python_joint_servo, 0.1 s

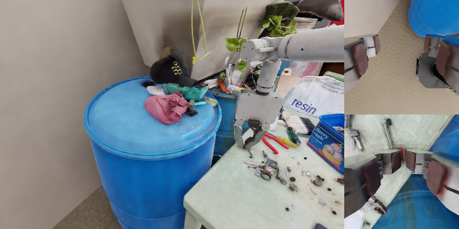R joints 19 85 126 42 143 -74 34, 625 -345 11, 1 0 -100, 28 96 0, 21. L joints -80 22 18 -103 54 -123 136, 267 511 272, 30 -2 -96, 0 -100 2, 102. Torso joints 24. Base. Camera 56 -1 578, 83 0 -56, 0 -100 0
right.servo_j([0.323, 1.487, 2.198, 0.725, 2.489, -1.299, 0.591])
right.gripper.move(0.021)
left.servo_j([-1.403, 0.380, 0.310, -1.791, 0.951, -2.155, 2.368])
left.gripper.move(0.102)
torso.move(0.024)
base.move(0.000, 0.000, 0.000)

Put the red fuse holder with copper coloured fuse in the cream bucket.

right.servo_j([0.331, 1.484, 2.196, 0.732, 2.490, -1.298, 0.591])
right.gripper.move(0.036)
